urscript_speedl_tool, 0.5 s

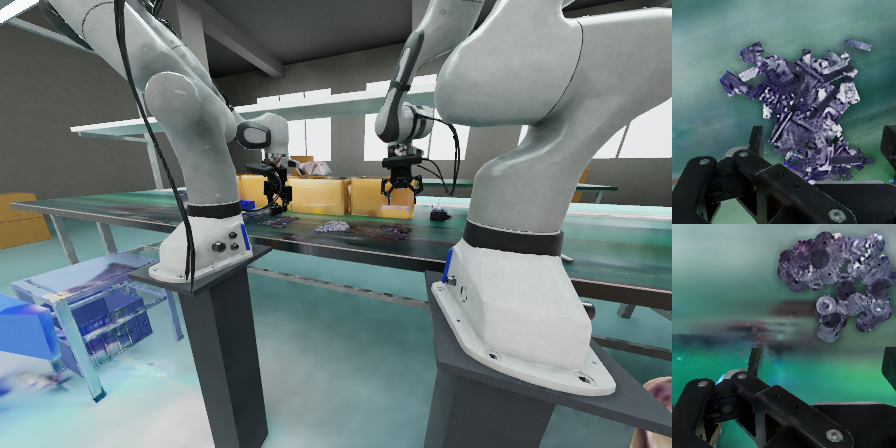R 255 138 770, 11 99 -4, -93 12 34, 88. L -240 164 817, -9 99 7, -79 -12 60, 86. Camera 225, 0 27 96, 100 0 0

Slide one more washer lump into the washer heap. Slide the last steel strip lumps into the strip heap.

speedl(in_tool([0.000, 0.000, 0.000, 0.00, 0.00, 0.00]), a=5) # right
rq_move(0) # right
speedl(in_tool([-0.008, 0.006, -0.008, 0.01, 0.02, -0.06]), a=5) # left
rq_move(2) # left
